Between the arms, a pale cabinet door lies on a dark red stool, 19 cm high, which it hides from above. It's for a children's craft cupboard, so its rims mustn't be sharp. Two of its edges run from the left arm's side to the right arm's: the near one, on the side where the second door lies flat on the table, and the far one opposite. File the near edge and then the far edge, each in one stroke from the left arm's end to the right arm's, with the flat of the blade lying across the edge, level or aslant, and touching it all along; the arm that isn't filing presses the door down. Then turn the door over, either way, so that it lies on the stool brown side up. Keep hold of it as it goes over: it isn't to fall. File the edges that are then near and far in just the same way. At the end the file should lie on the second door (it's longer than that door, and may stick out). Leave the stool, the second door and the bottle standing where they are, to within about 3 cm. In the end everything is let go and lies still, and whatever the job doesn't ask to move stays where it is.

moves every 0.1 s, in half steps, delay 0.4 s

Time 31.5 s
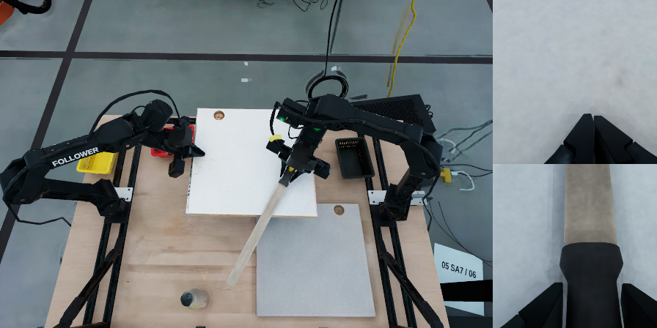C566 R529698325465581453412489547026 L469703346576565499500499400000

R551504483 L498506500
R551506481505500497490 L498506500
R560506479507502495490 L498504500
R551506481505502497490 L500504500
R540506486502502498490
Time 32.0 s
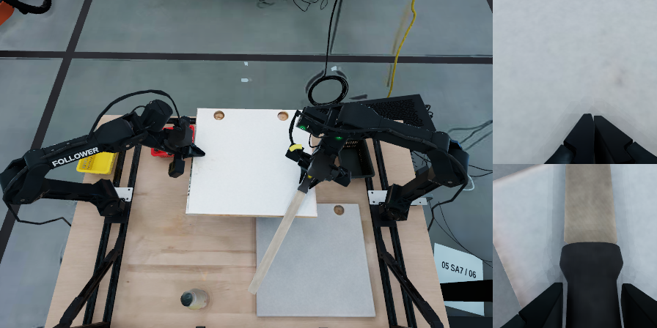C566 R543698320467584456411489545026 L469703346576565499500499400000

R536504487502502498490 L500504500
R529504490 L498506500
R520502492 L498506500
R509500496 L498506500
R502500498496500501490 L498504500
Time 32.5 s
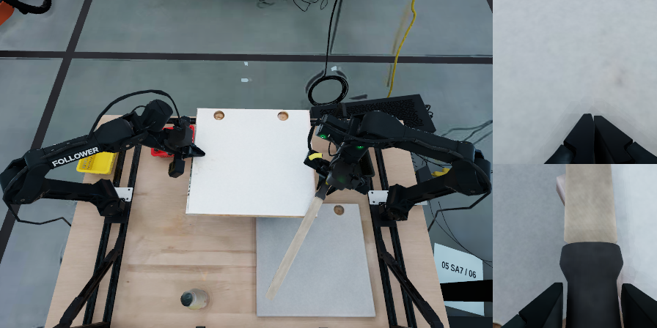C566 R555699316467586460412488546026 L469703346576565499500499400000

R500496498488498506490 L498504500
R500494498481496510490 L498506500
R501492496477494513490 L500506500
R501490496475496513490 L498506500
R498488498472496514490
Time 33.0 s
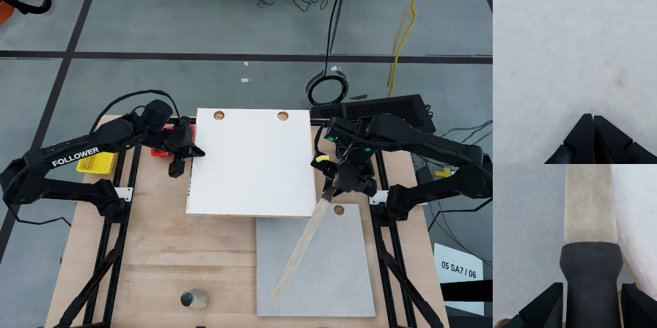C566 R557698315467585458412488547026 L469703346576565499500499400000

R498488498472496514490 L498506500
R498488498472494514490 L500504500
R501490496473494512490 L498506500
R502486492488508508490 L498506500
R503480486501520504490 L500504500
